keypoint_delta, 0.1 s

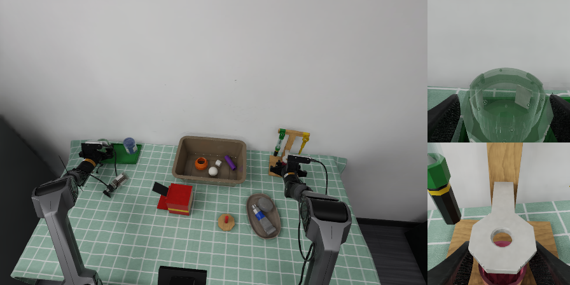R 325 819 579, 15 49 86, 99 0 -17, 50. L -509 833 684, 4 28 96, 100 0 -4, 75. Camera 872, 1 76 65, 100 -1 0

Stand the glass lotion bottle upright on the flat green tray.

R496496480496501500505501498 L501492485505505497496505498
